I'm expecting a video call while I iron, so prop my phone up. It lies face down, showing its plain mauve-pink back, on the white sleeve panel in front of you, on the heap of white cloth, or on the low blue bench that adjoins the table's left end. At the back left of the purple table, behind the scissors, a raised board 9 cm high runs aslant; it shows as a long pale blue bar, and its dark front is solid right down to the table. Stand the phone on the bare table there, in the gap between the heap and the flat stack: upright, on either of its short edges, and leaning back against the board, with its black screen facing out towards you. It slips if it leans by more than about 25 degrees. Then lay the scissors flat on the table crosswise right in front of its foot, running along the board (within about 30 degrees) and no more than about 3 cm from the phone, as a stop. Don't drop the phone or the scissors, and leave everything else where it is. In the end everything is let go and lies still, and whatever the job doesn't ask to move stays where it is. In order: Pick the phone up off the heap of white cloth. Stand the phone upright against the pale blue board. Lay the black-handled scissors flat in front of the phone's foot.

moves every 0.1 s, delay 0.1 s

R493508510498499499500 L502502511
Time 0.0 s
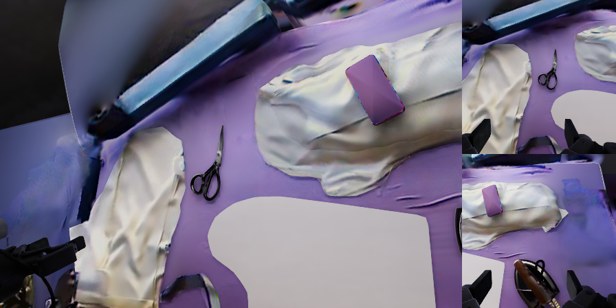C556 R532621273499587549600502498089e518574124 L351624272499587549600503497089e370574124

R486517520496498498500 L504504521
R475529537494496497500 L507507538
R471534545493495497500 L509507546
R468536548492495497500 L509507550500499499500
R469535547492496497500 L509507549
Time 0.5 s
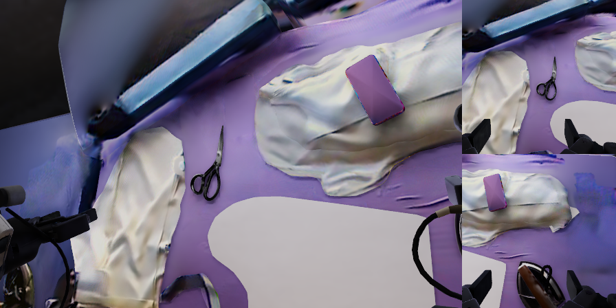C556 R522635287500591541600498505089e520560142 L354627288499587548600503497089e367562138

R470533546492496496500 L508506548
R470534546492496496500 L509507548500499499500
R470535547492496496500 L509507549
R470535547492495496500 L509507549
R470534546492495496500 L509507548
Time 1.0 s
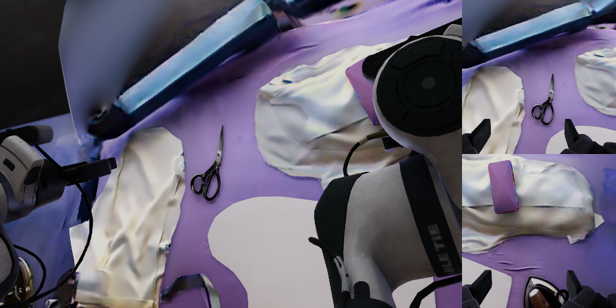C556 R505654310504596527599492514089e516547182 L358631312499588548600501498089e365549165

R470534546492496496500 L509507548499499499500
R470535546492496496500 L508507548
R470535547492495496500 L508507549
R470535547492495496500 L507508549
R470534547492496496500 L508508548
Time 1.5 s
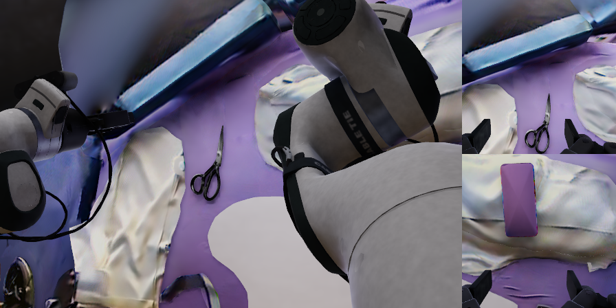C556 R489673332509599514596488525089e510555219 L362636337500588547600500499089e364547191

R476527537493497497500 L505505539500499500500
R482519528495498497500 L504503529
R493506513498499498500 L501500513
R498500504 L500499504
R502499499
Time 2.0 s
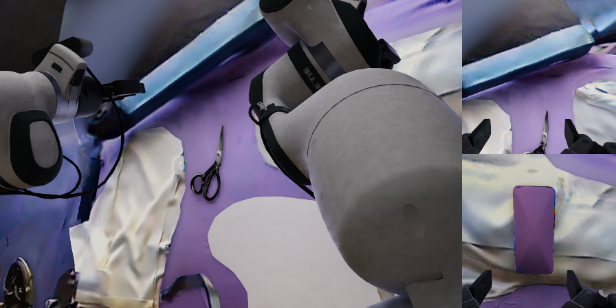C556 R480684346513599505594486530089e504568239 L364638351500588547600500500089e364550207

hold
hold
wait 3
R502512502
R504525504500499501500
R506540507
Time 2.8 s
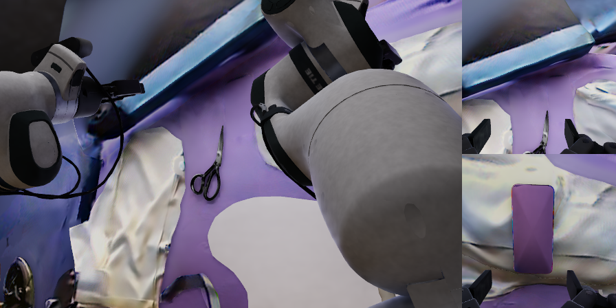C556 R480686346513599505594486530089e504569240 L364638351500588547600500500089e364550207

R507544509
R504533506
R501521504
R500511501
R500509501
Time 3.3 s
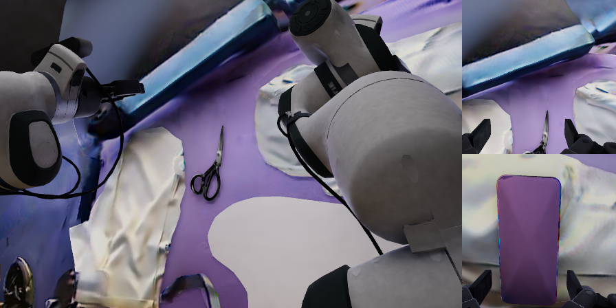C556 R483703348512599505594487531089e504576246 L364638351500588547600500500089e364550207

R500508501
R500505502
R500502501500500500460
R500502501500500500460
R500502501500500500460
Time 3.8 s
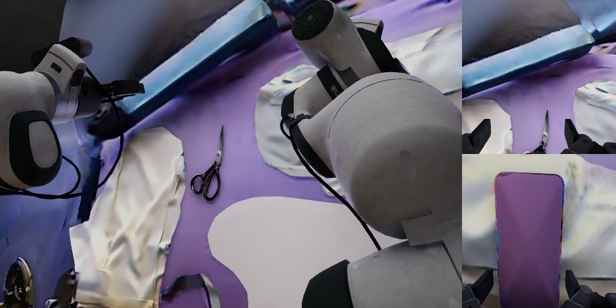C556 R483705348512599506594487531082e503577247 L364638351500588547600500500089e364550207

R500501501500500500460
R500501501500500500460
R500501501500500500460
R500486501500500500460 L505501498501503498500
R500471501 L509501496502507496500
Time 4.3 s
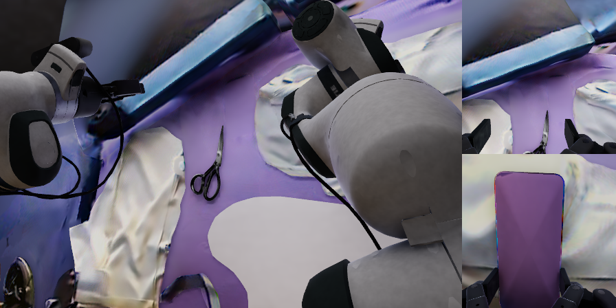C556 R483705348512599506594487531072e504576246 L364638351500588547600500499089e364549206

R498446499500499502490 L514501494504512494500
R494434496500498504490 L516501493504515493500
R483448493503491511490 L519501492504516492500
R475468490505486517490 L519501493505516492500
R470490489507484521490 L519501493505516492500
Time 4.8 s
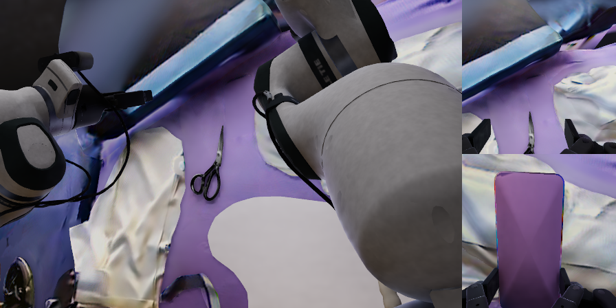C556 R479681348505600508593492537072e506567238 L371639348518585550597492479089e364549204

R472493490507484520490 L518501492505516492500
R469493491507484521490 L518500493504516492500
R469492490507484521490 L517499493504516492500
R470492491507484521490 L518500494505516492500
R469491491507485520490 L517500495505516492500
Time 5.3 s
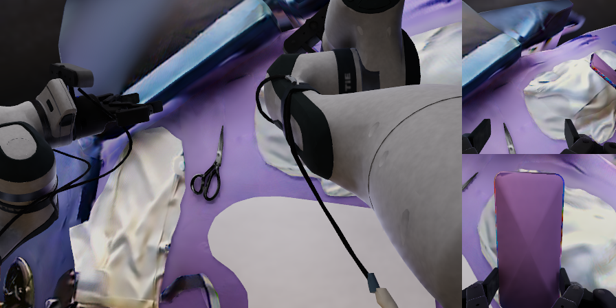C556 R463677343462591515574520565072e515562233 L381639343545576546584482448089e364549203

R468492491507484521490 L518501494505516492500
R469492492507484521490 L517500495504516492500
R470492491507484521490 L517500495505515492500
R469490492507484521490 L516501495505515492500
R468490492507484521490 L517500494505515492500
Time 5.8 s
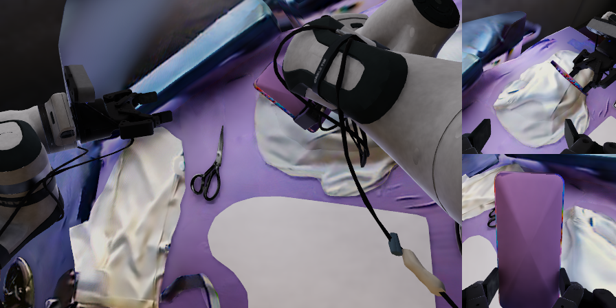C556 R447674338429570509542532585072e526567237 L391640339567565536562477425089e362550207

R469490493507484521490 L517500494504516492500
R470490493507485521490 L516500495504516492500
R469490492507484521490 L516500495505515492500
R470490492507484521490 L516500495505515492500
R471489493507484521490 L517500494505515492500
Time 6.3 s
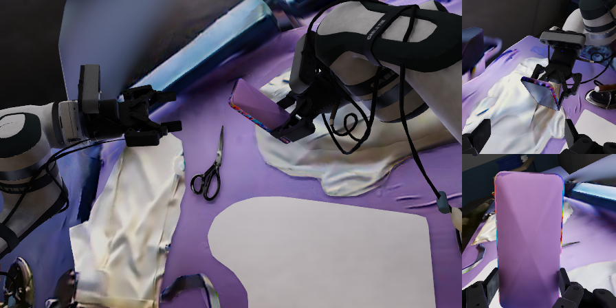C556 R431671333408539491503529596072e536580248 L399641334583553518535477409089e360553215

R478491495506488516490 L513500497504512494500
R482492497504491511490 L509501499503509496500
R490493499502495505490 L505498500502504498500
R496494500501498502490 L501499502
R501497500 L499500502
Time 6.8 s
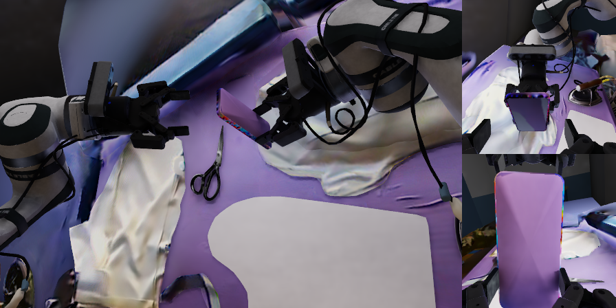C556 R422669331405521478482521596072e538594256 L405641332589546507518479404089e359555221

R501496499
R500496498
R500495499
R500496499
hold
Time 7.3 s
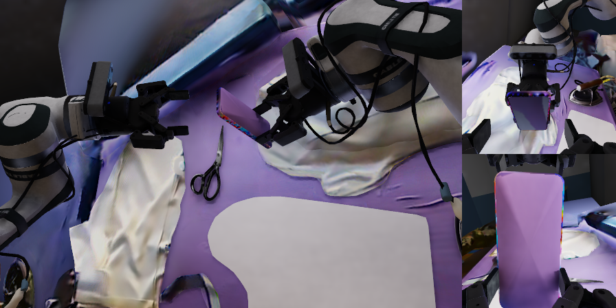C556 R422669331405521478482521596072e538594255 L404641332589546507518480404089e359556222

hold
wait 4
L513507501
L527514502
L540521503499500500500
L541521504
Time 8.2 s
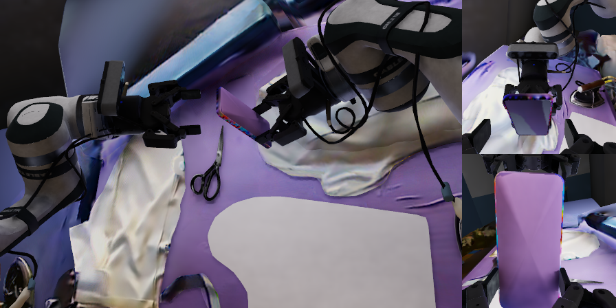C556 R422668331405520478482521596072e539594255 L412645333589546507518479404089e360556223

L527514503
L517508503
L506502501
L504501501
L502501501500500499460
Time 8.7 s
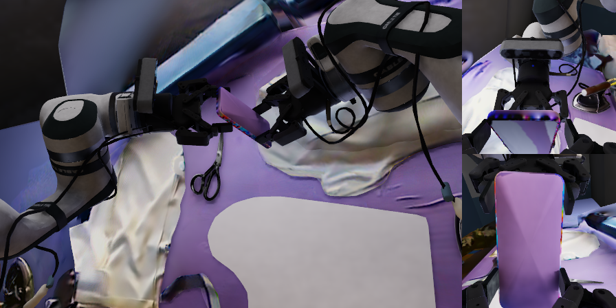C556 R422668331405520478482521596072e539594255 L423650334589546506518479404089e363558226

L501500501500500499460
L501500500500501500460
L500499500500501500460
L501499499500501500460
L501499499500501500460
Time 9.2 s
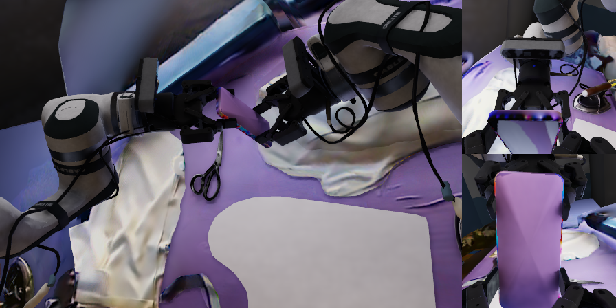C556 R422668331405520478482521596072e539594255 L423651334589545507518479404073e363558227

L501499499500501500460
hold
hold
hold
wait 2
R500501500500500500518
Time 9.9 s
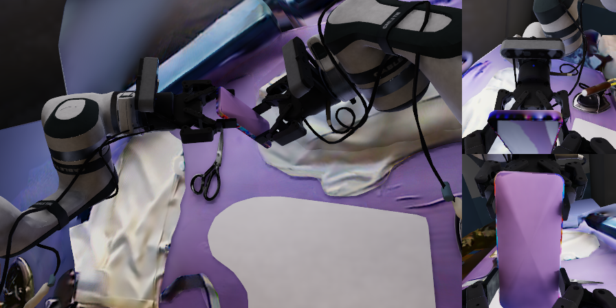C556 R422668331405520478482521596072e539594255 L423651334589546506518479404073e363558227

R501501500500500500518
R501501500500500500518
R502501501500500500511 L498501503
R507499502 L482504501
R513497503 L470507496
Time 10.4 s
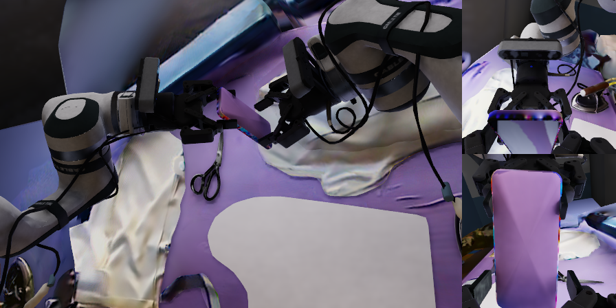C556 R423668331405520477482521596089e539594255 L423651334589545505517479404073e363558227

R522494504 L460513506499490502490
R526493505 L460516519497481505490
R527491505500501499500 L471517530497475507490
R525490504500502498500 L478517531497475507490
R524488503501504496500 L477517534497475507490
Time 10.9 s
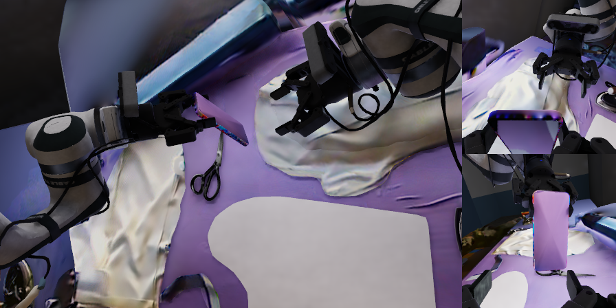C556 R434665334405521479483521596089e543591253 L405657342581552527544477413073e361557225

R523485503501505496500 L477517533497475506490
R522483503501507495500 L476516535497475506490
R521483503501508495500 L476518535497475507490
R520483503501508495500 L477517536497475507490
R520482502501508495500 L475517536497474507490
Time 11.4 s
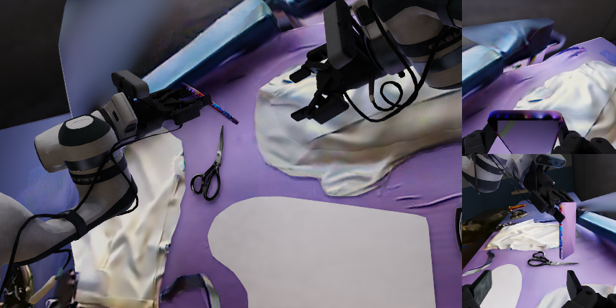C556 R446658337405529490495519598089e545580244 L393666359556563554579479443073e365560229

R520482503501508494500 L475517535497474507490
R520482503502508494500 L475517535496475507490
R520482503502508494500 L475516535497475507490
R521484503501509495500 L474516533497476507490
R512490500500505497500 L484510522498485505490
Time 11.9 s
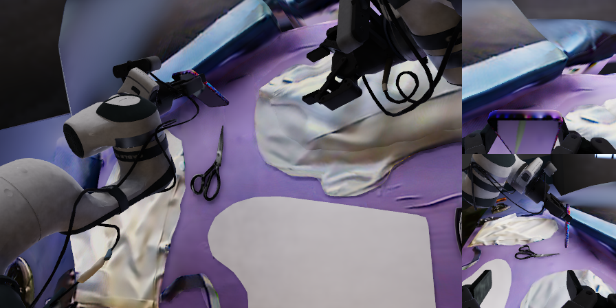C556 R457649340408539504511516598089e542568234 L380675376519571568598487486073e372569240

R507493500500503498500 L487508518498488504490
R502498500 L486503514499489503490
R507495501501503498500 L483510519498486505490
R504496499 L489508516498488504490
R502497499 L483508521498485506490
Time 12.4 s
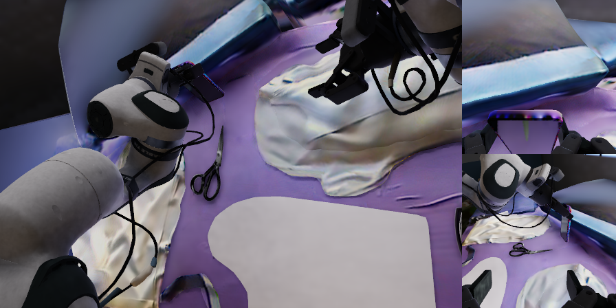C556 R460646341410543509516514598089e540564229 L373680385499574567599492509073e386579246

L486503517499488504490
L482507523498485506490
L489504516499489503490
L487502517499489505490
L489503515499489503490
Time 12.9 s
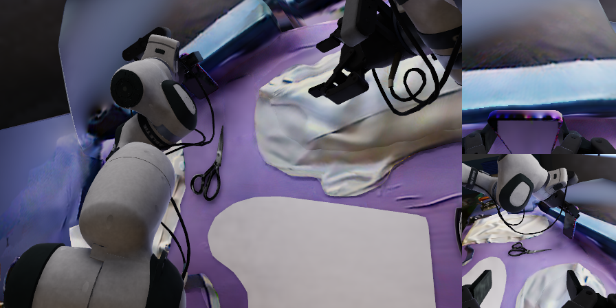C556 R461645341410543510517514598089e540563228 L366684393480576561595499532073e402596249

L489500511499492504490
L498498507
L500495500
L499495500
L500497501
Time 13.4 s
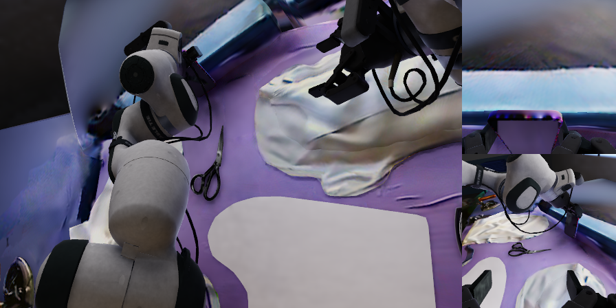C556 R461645341410543510517514598089e540563228 L363686396473577558592502540073e404603251

L500497501
L500498501
hold
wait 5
L497507505
L495514510
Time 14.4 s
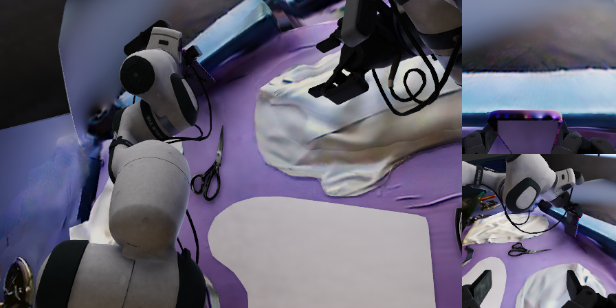C556 R461645341410543510517514598089e540563228 L364685397472576559592503540073e404604251

L496519511
L499517508
L501511503
L501508501
L500507502
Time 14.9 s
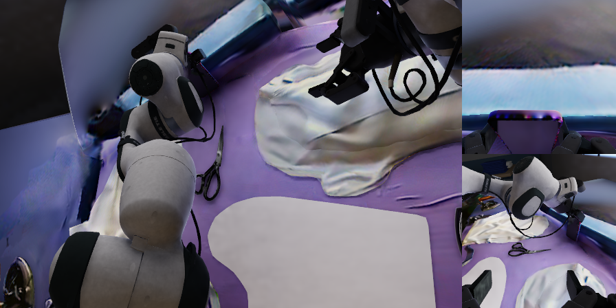C556 R461645341410543510517514598089e540563228 L362693399472576558592503540073e402609254

L500506502
L501504502
L501503501
L501502501
L501502501
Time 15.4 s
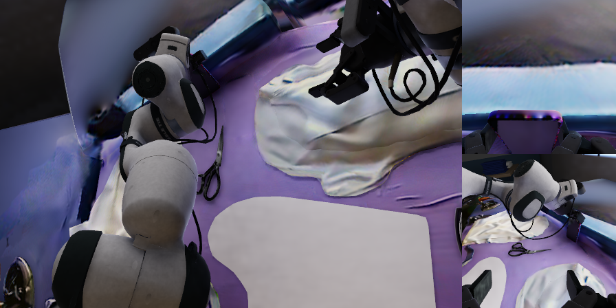C556 R461645341410543510517514598089e540563228 L362694400472576559592503540073e402610254

L501502501
L501502501
L501502501
L501502500
L501502500
L501502500
L501502500
L501502499
L501502499
L501502499
L501502499
L501502499500501500516
L501501499500501500516
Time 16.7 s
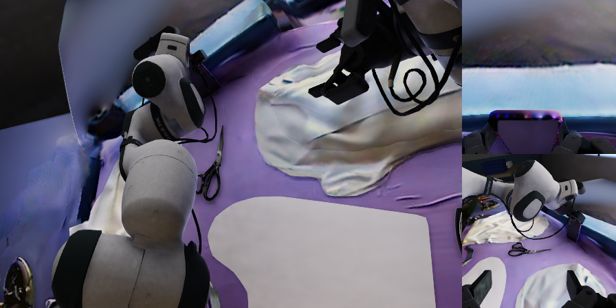C556 R461645341410543510517514598089e540563228 L362694400472576559592503540073e402610255

L501501498500500499516
L499497498500500500510
L501485491
L506477482
L510475462495504500500
